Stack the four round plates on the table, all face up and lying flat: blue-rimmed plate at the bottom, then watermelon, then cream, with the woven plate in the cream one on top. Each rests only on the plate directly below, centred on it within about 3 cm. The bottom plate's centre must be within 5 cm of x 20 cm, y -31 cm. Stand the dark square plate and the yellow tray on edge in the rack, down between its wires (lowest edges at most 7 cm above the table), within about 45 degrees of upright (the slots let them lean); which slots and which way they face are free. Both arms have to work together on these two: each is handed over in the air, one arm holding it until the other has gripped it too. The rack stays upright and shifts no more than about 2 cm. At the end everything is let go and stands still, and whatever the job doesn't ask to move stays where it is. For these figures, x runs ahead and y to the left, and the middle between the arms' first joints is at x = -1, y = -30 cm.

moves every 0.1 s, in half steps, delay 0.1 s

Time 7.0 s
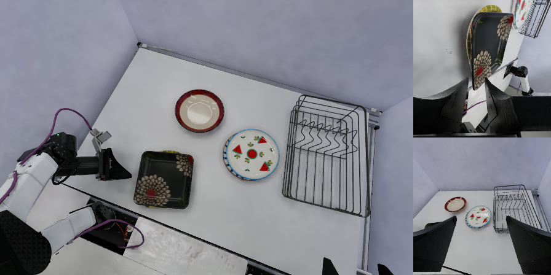C570 R559589233514496599597518487093 L434670280578559519561421497030

L519528512
L516522518
L515520517
L512516518
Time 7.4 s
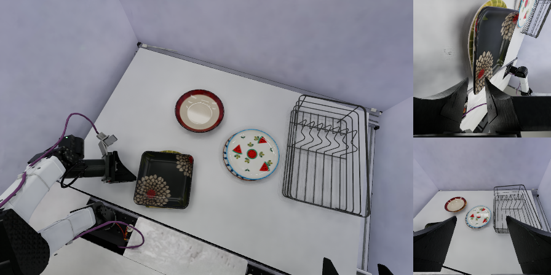C570 R559589233514496599597518487093 L436674279579559517560420499030

L512512518506498502500
L513512516
L516512513
L514512513
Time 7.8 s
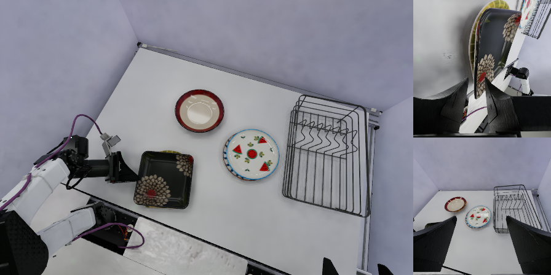C570 R559589233514496599597518487093 L438676279579559517561420498030

L509508515
L505504515
L502500516
L503500514
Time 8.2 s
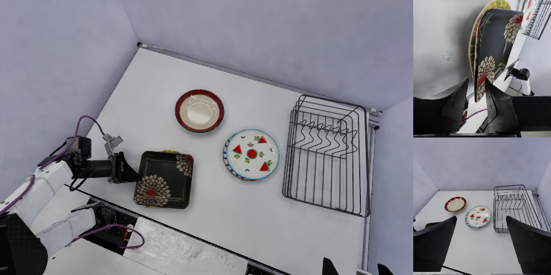C570 R559589233514496599597518487093 L439677279578560518561421499030

L502500512
L502500510
L502500510
L502500510
L502500510
L502502510
L502502510
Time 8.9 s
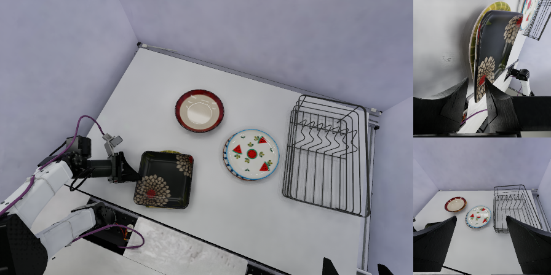C570 R559589233514496599597518487093 L439677279578560518561421499030

L502502510
L501500507
L501500507
L502500505
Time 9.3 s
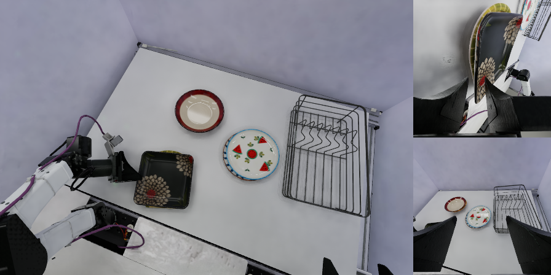C570 R559589233514496599597518487093 L440677280578560518561421498030

L501500507
L501500507
L501500507
L501500507
L501500507
L500500504
L500500504
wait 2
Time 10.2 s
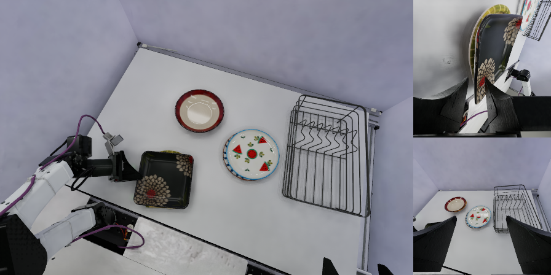C570 R559589233514496599597518487093 L440677280578560519561421498030

hold
hold
R495490528490498502460 L499500502500500500470
R487480555479498504460 L499500502500500500470
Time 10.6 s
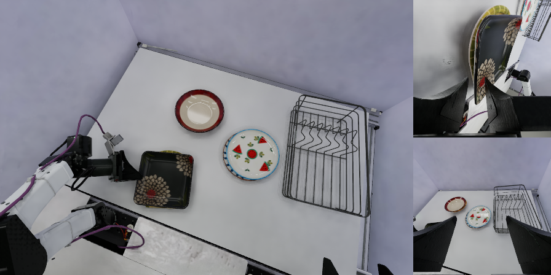C570 R559589233514496599597518487088 L440677281578560519561421498025

R484472580471496507466 L498500499500500500481
R484474569475496507493 L500500500498498499494
R483486567476494510500 L500500500498498499494
R478484558478490510500 L500500500498498499494
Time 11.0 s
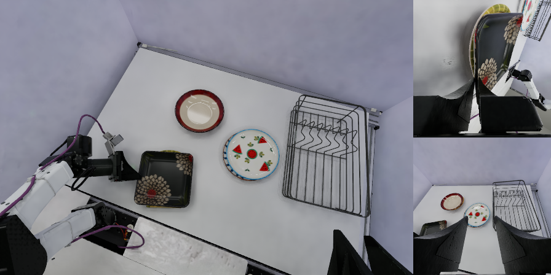C570 R559587245517511598597516482049 L440677281578560519561421497007

R475468565479490513500
R479472554485492511500
R483492560479496513500
R488500560479496513500
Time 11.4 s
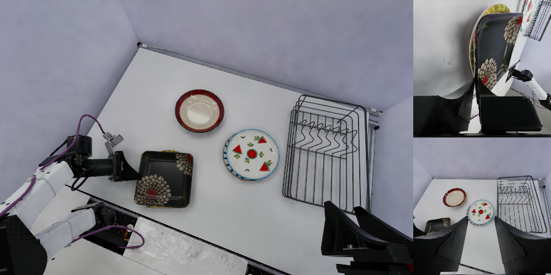C570 R556585256512523596597517484049 L440677281578560519561421497007

R488488569479498515500
R489486556486498513500
R489500558483498515500 L500480500
R492508555481498514500 L500460500
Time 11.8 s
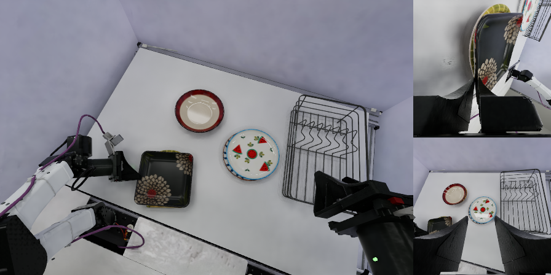C570 R554587269511536593597518482049 L440677281578560519561421497007

R495498563482498516500 L500440500
R496490550490498513500 L502440501
R495506552486498513500 L506426502499502493494
R494516550483498515500 L513416501497502488494
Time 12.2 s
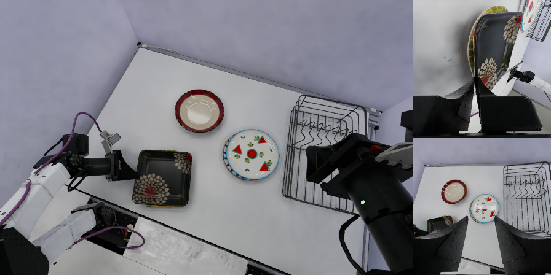C570 R554590280509547588596520480049 L439674281575563521565424496007

R497512564482500516500 L514404502495502485494
R498512551487500514500 L514414502497502486494
R500524548485500515500 L524418504498504484494
R499528543484500517500 L535422504495506481494
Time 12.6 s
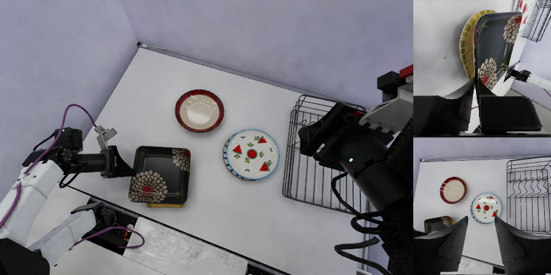C570 R555595291506556582595522478049 L438667283575563521565424496007

R502522557484500517500 L544416510496508479494
R501518548487500514500 L538422512498506480494
R501532544485500515500 L549428523497506477494
R499540539482500516500 L560432527495508472494
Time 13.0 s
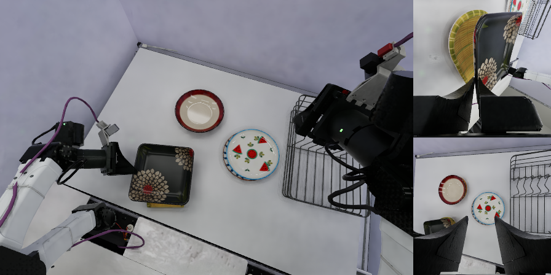C570 R556601301503564577594525475049 L441662283576563517565424495007

R502536546483500519500 L573432537495512470494
R501526539489500517500 L562434539500510470494
R498526525489500515500 L570430549503508467494
R494514508492500514500 L583426555505510463494
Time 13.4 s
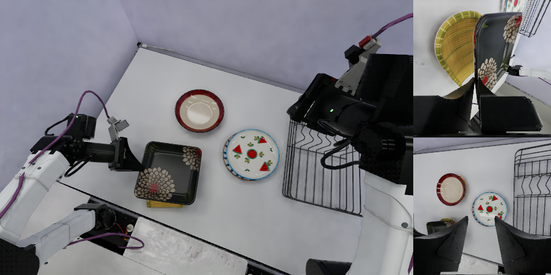C570 R557609309500571571592528473049 L448660285577563510563422497007

R492496508499498513500 L595424557504514460494
R493478501508502512500 L606420558504516458494
R492474492511506511500 L607418560503514456494
R493466486515508511500 L605416559506512455494
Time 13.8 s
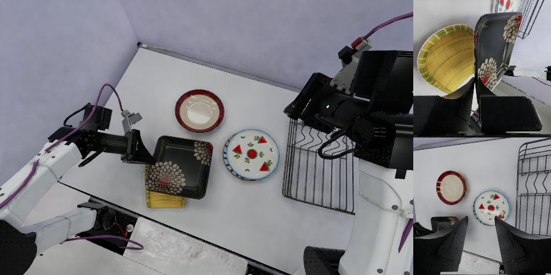C570 R556612311497573568591530472049 L458659291581559505559419497007

R494454484521510511500 L607412560506512455494
R495442485528512510500 L609410561508512456494
R496442490531512509500 L608408558508514456494
R497446497527510507500 L609406557510514455494
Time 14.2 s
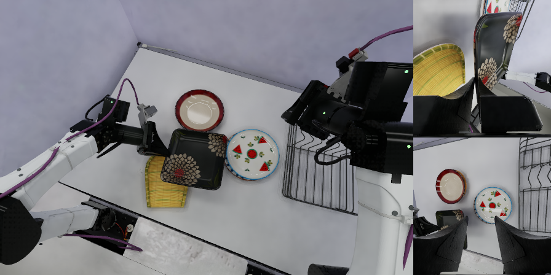C570 R556615308497573568589533468049 L471658297584554501554416500007

R500452504524506506500 L609404555510514455494
R501456507518504503500 L606404553512514455494
R501464503514504504500 L609402555513514453494
R501464498512504503500 L609400555516514452494
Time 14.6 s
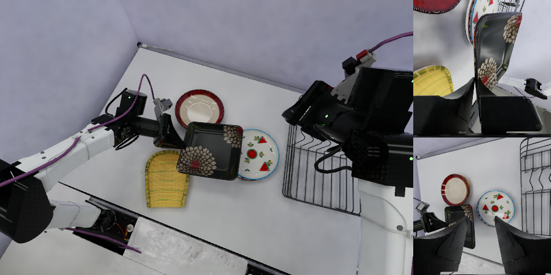C570 R555613309497569572588536468049 L484656303588547499547412504007

R501464498512504503500 L606398551516514452494
R502466496512502503500 L607396549518514453494
R502466496512502503500 L605392549519514454494
R500466496512502503500 L602390547522514453494
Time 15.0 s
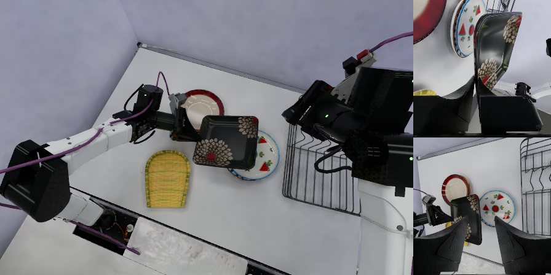C570 R555613309497569573587537468049 L497655309592540498540409509007

R500466496510502502500 L580394538524512458494
R500466494510502502500 L567396532524512458494
R500466494510502502500 L559398529525510461494
R500466494510502502500 L559398529527510461494
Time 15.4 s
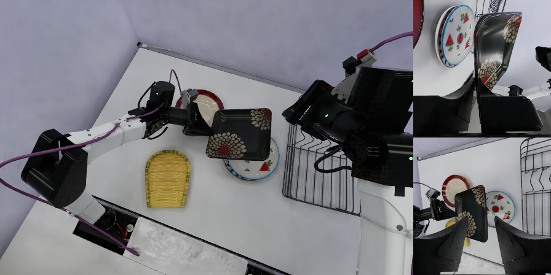C570 R555613309497569573587537468049 L506654313594533497533406512007

R500466494510502502500 L556400526529510462494
R500466494510502502500 L549402523528510464494
R500466494510502502500 L543402522530510465494
R500468496510502502500 L540402523531508468494
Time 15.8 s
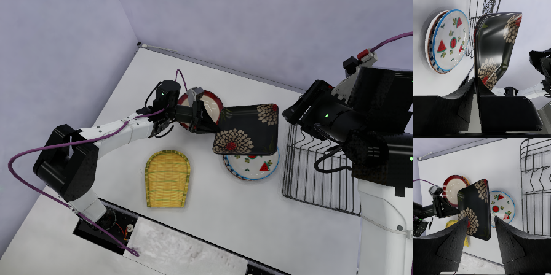C570 R555612309497568573587537468049 L512653316596528497528405514007

R502472496508502501500 L539402521531508468494
R500482500506500500500 L540404519533508468494
R500492504 L538404518533508468494
R500496504 L532408518535508469494
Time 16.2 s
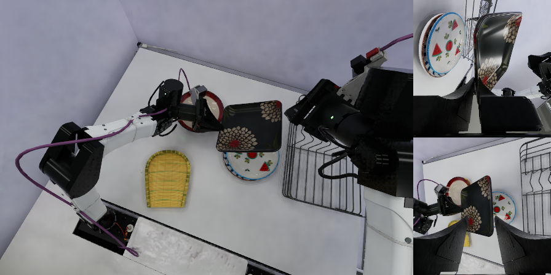C570 R555609308498566575587539468049 L515652317597526496526405516007

R500496504 L526408515534508471494
R500496504 L522408516534508471494
R500496504 L522408516534508471494
R500496504 L521408513534508471494
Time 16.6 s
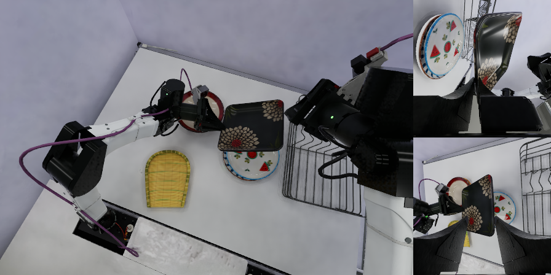C570 R555609308498566575587539469049 L516652317597525496525405516007

R500496504 L521410513535508474494
R500496504 L519410512535508474494
R500496504 L519410512535508474494
R500496504 L519412512535508474494
R500496504 L519412512535508474494
R500498504 L519412512535508474494
